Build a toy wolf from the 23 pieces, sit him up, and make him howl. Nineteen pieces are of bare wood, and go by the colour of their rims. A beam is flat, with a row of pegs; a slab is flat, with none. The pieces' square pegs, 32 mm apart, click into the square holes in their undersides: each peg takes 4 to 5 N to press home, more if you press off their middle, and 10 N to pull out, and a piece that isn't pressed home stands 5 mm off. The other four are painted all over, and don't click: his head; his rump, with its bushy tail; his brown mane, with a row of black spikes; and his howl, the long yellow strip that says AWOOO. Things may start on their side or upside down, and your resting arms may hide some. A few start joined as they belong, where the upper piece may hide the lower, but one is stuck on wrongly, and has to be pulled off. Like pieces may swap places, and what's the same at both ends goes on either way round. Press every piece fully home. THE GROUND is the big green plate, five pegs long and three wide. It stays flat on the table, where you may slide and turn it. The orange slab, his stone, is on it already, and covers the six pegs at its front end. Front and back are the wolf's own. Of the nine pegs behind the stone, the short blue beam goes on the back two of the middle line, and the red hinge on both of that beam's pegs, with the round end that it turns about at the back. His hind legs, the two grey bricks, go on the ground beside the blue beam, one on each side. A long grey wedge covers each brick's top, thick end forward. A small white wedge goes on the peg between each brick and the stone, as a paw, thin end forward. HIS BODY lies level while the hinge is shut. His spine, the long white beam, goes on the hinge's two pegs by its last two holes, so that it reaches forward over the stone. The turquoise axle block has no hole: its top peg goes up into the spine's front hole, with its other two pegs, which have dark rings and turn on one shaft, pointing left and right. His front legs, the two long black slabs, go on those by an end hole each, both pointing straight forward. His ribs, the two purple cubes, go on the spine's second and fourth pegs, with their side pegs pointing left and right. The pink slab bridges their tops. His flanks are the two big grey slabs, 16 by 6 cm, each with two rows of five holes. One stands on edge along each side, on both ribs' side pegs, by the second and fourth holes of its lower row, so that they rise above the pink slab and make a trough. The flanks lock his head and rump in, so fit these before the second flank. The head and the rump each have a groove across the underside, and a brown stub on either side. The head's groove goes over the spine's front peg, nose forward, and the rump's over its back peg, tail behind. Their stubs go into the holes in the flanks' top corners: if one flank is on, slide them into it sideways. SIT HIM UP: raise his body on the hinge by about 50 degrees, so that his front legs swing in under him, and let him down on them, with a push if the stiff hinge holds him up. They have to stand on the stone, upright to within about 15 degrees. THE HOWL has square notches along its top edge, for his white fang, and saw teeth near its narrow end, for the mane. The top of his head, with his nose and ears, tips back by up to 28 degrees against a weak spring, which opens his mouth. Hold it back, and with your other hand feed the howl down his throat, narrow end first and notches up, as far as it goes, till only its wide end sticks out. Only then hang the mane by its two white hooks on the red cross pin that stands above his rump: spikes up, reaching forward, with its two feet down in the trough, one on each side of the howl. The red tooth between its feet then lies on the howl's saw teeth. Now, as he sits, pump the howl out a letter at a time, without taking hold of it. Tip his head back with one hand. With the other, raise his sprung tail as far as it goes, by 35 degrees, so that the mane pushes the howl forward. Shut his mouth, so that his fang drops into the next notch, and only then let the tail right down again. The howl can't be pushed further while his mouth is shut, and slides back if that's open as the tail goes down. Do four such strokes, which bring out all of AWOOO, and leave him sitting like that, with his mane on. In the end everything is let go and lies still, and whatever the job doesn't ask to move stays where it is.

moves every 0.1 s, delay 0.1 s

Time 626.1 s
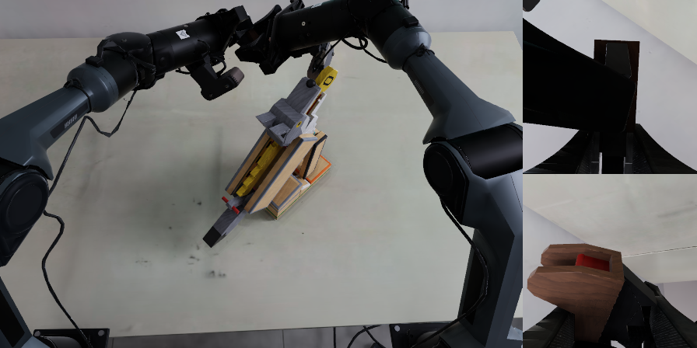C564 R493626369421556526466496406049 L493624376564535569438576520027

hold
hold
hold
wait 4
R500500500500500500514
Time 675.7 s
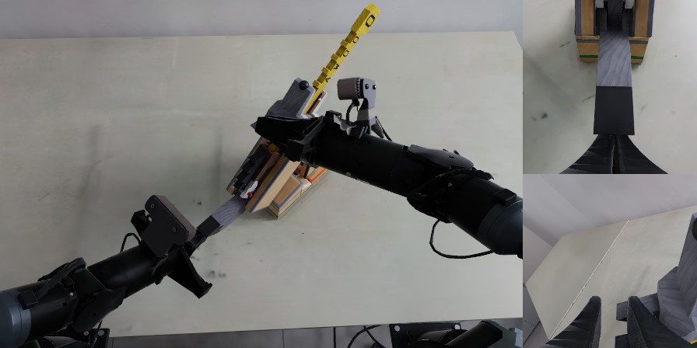C564 R501611318414521546546570555018 L477658293552567553571501430000

R510493508 L502494500
R510494508 L502494500
R506495505 L502494500
R502496502 L503494500
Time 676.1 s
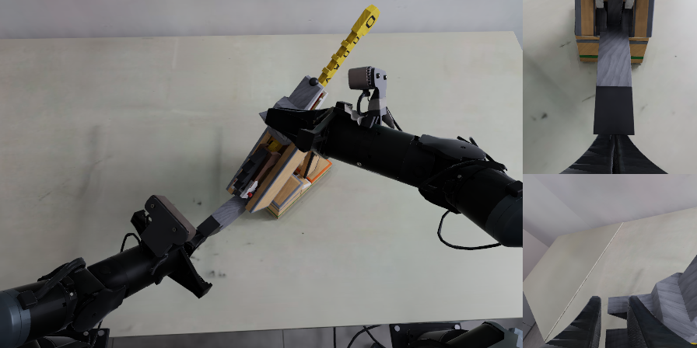C564 R504610320414522547547569555018 L477658293552567553571501430000

R500496501 L501505499499501501500
R500497501 L499516497497501503500
R500497501 L499526497496500504500
R500497501 L498530499496500505500
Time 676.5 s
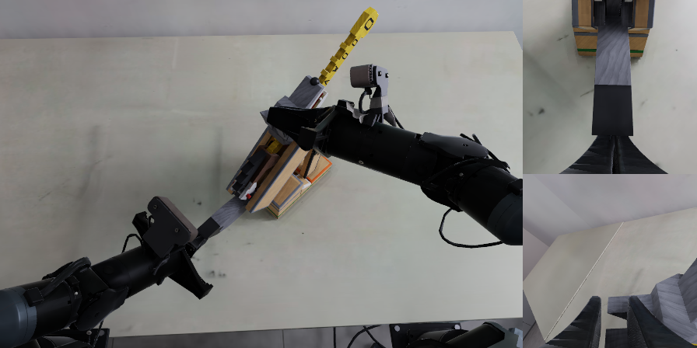C564 R504610320414522546547569555018 L477661292551569551571500429000

R500497501 L499520500497500503500
R500497501 L502517501498500502500
R500497501 L502517502497500502500
R500498501 L503517502497500502500
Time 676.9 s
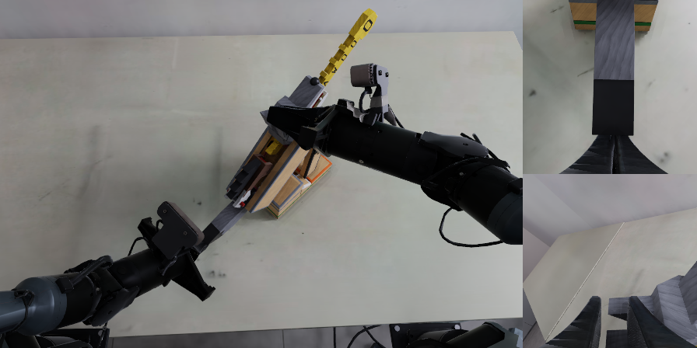C564 R504609321414521546547569555018 L476671292546575548571501430000

L504510502
L504507503500500500500
L503506503500500501500
L503507502
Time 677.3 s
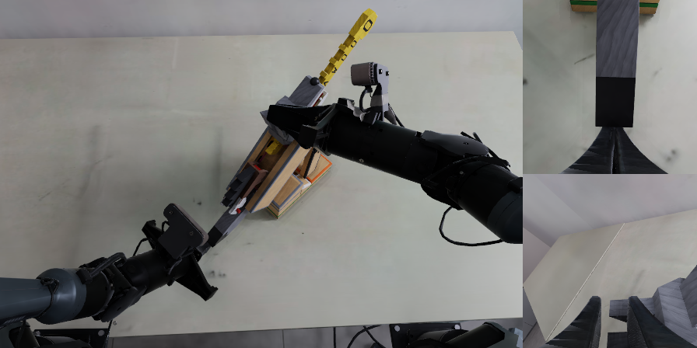C564 R504609321414521546546569555018 L477675292545577546571500430000

L503508501499501501500
L502508501
L501508500498500501500
L501507500
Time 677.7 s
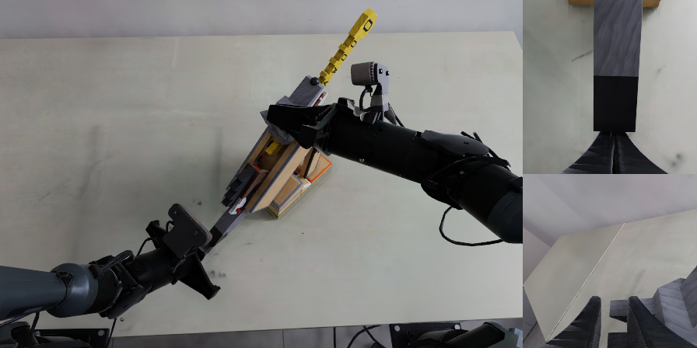C564 R504609321414521546546569555018 L477677293544578545571500430000

L501505500
L501502501
hold
hold
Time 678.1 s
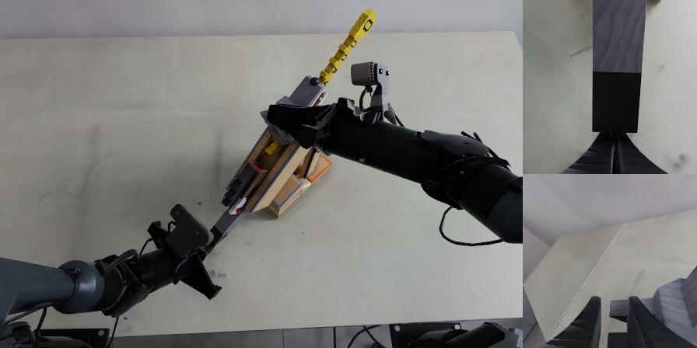C564 R504609321414521546546569555018 L477679293543579544571500430000

hold
hold
R513497493 L497487493499501500500
R526494485 L495474486498502499500
R529494482 L493471482498502499500
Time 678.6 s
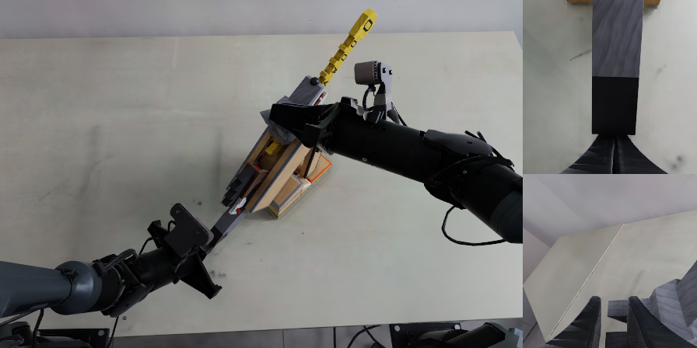C564 R508608320414521547547569555018 L477675292545578544571499429000

R531494492502505499514 L491468483498502500515
R533493505504511500514 L491463487498501500515
R531494511504512500508 L492466490498500500510
R533493514505514500517 L488469501499497501530
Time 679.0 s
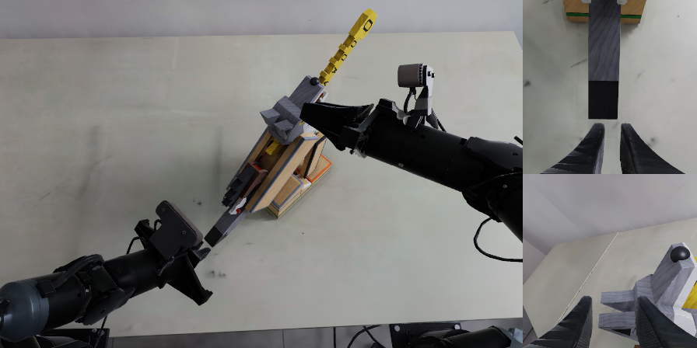C564 R517605320417519552550568554029 L476664289547578543570497428014

R536491516506516501517 L485469511501493502530
R535491515505515501509 L485471515503492502515
R537491515505516501515 L483472520503491502517
R539491514506517500514 L482471524503490502517
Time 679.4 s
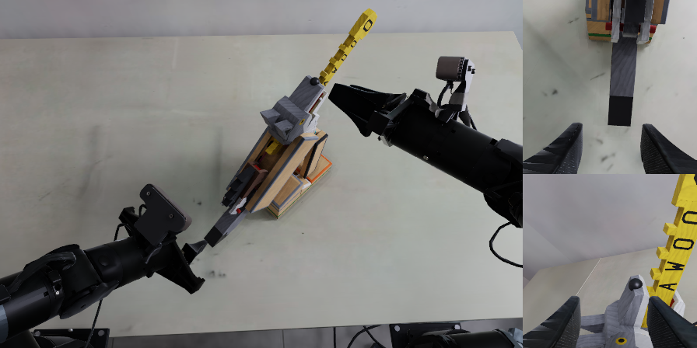C564 R527602325425515565556566550049 L472654293543577547575499433047

R537492512506516500507 L483473522502491501508
R535493509505515500500 L483473522502490500500
R533494506504514500500 L482472522501490500500
R529495504503512499500 L483474520501491500500
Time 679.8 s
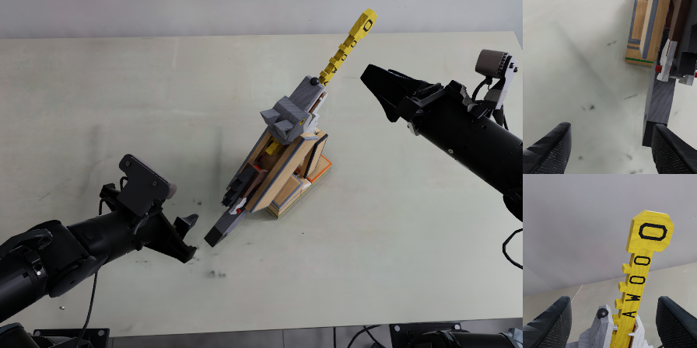C564 R538598329436510576563563545058 L467646302537575554582502443059

R529495504504512499500 L482473520501492499500
R530495504504512499500 L482473519501492499500
R528496503503512499500 L483473517501493499500
R520498502502509500500 L489481509500495499500
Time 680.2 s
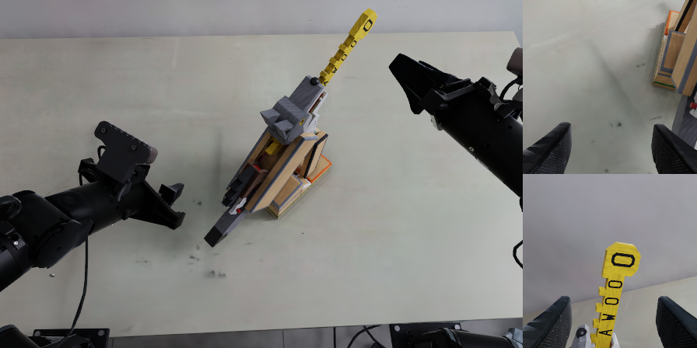C564 R547596331445507584569561540058 L461637310531574560587502452059

R512501500501506500500 L490485505500497499500
R506502499500504500500 L490486504500497499500
R504502499 L490485504
R504503499 L492486503500498499500
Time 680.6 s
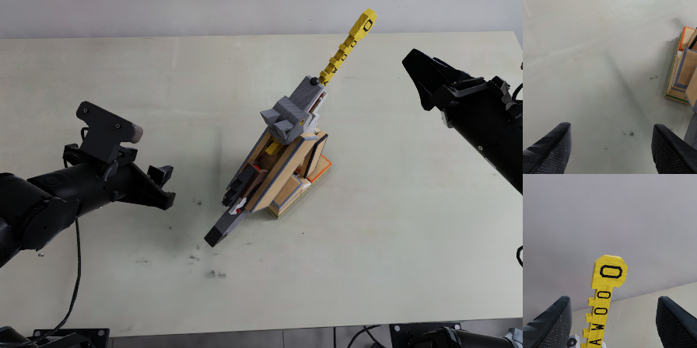C564 R550595331450506586571560537058 L457631314528573562590502457059

R503503499 L494488502
R503502499 L495490500500499499500
R503502499 L496491500500499499500
R502503499 L496491500
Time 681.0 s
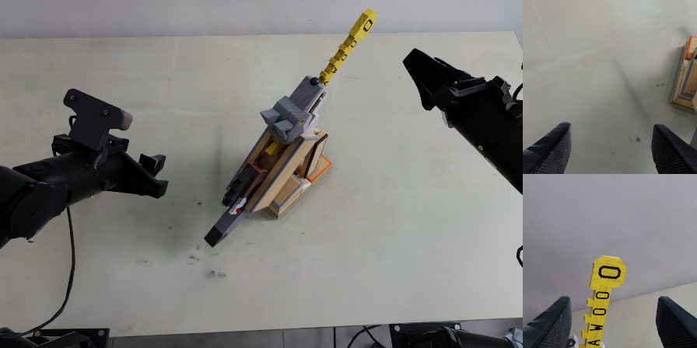C564 R550595331450506586571560537058 L455629316528573563591502458059

R502502499 L496491500500499499500
R503503499 L497492499
R503503499 L499495497
R502503499 L500497496
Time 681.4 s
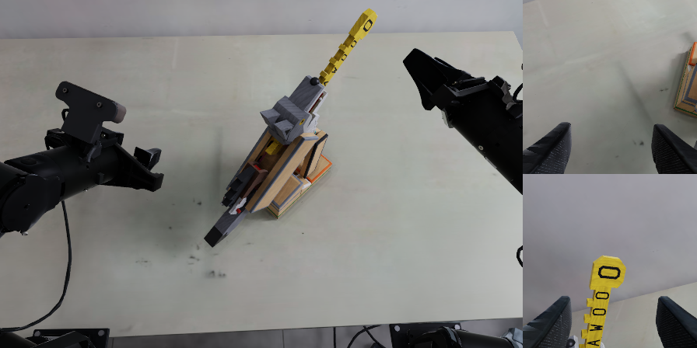C564 R550595331450506586571560537058 L454627317527572564592502460059

R502502499 L500498496
R502503499 L500498496
R503503499 L501498496
R503503499 L501498496
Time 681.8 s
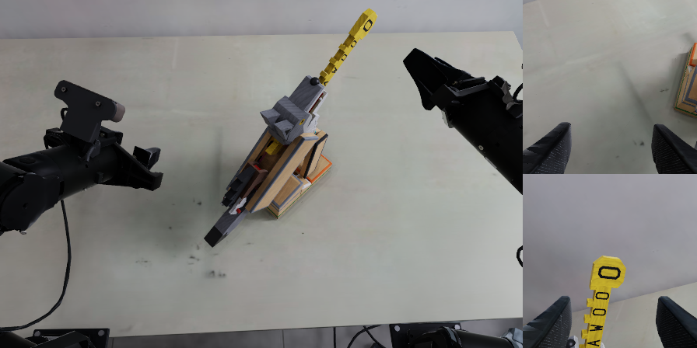C564 R550595331450506586571560537058 L454627317527572564592501460059

R503503499 L501498495
R502503499 L501498495
R502503499 L501498496
R502502499 L501498496
R502501499 L501498496
R502501498 L501498496
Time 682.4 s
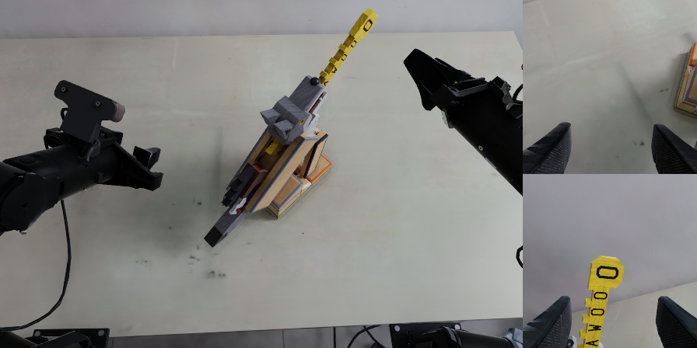C564 R551595331450506587571560537058 L454627317527572564592501460059

R501502498 L501498496
R501502499 L501498495
R501502499 L501498496
R501502499 L501498496
R502502499 L501498496
R502502499 L501498495
R501502499 L501498496
R501502499 L501498496
R501502499 L501498496
R502502499 L501498495
R501502499 L501498496
R501502499 L501498496
R501502499 L501497497
R501502499 L501497497
R501502499 L500497497
R502502499 L500498497
R502502499 L501498497
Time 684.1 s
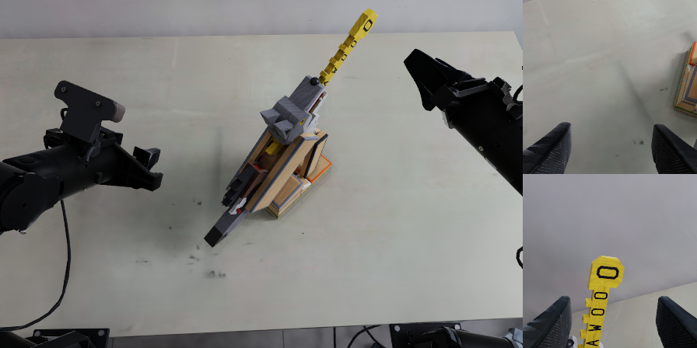C564 R551595331451506587571560537058 L454627317527572564592501460059

R501502499 L501498497
R501502499 L501498497
R501502499 L500498497
R501502499 L500498497
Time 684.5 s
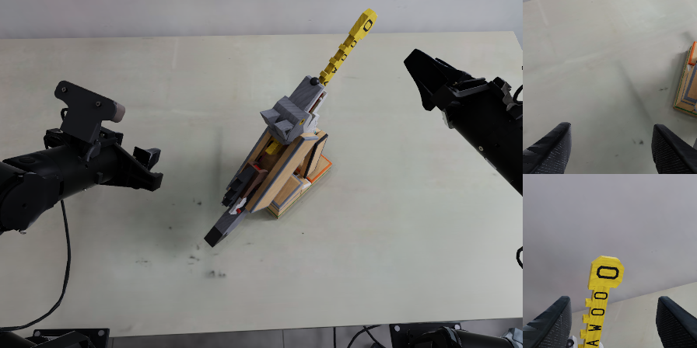C564 R551595331451506587571560537058 L454627317527572564592501460059

R501502499 L500498497
R502502499 L501498497
R502502499 L501498497
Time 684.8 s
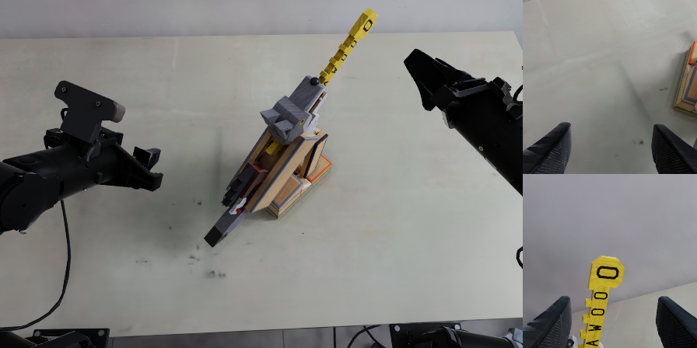C564 R551595331451506587571560537058 L454627317527572563592501460059

done
